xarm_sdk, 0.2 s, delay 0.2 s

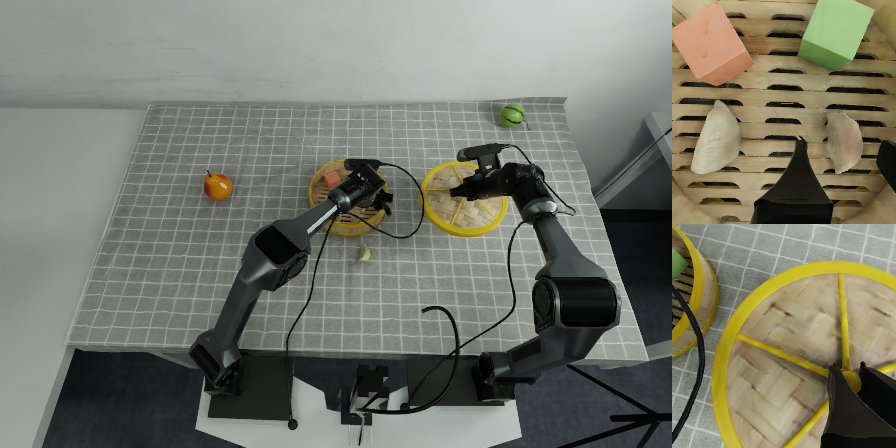R 406 -265 160, 47 13 -88, 26 -97 0, 15. L 426 -14 57, 33 -1 -95, -6 -100 0, 54. Camera -114 32 942, 47 2 -88, 3 -100 -1
right.set_servo_cartesian([406.4, -264.9, 160.5, -179.9, -28.9, 15.0])
right.set_gripper_position(124)
left.set_servo_cartesian([426.4, -14.3, 57.3, -179.7, -19.0, -3.3])
left.set_gripper_position(457)

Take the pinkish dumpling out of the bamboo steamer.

right.set_servo_cartesian([406.4, -265.0, 160.4, -180.0, -28.9, 15.1])
right.set_gripper_position(0)
left.set_servo_cartesian([432.2, -16.2, 44.2, -179.7, -19.7, -3.5])
left.set_gripper_position(369)
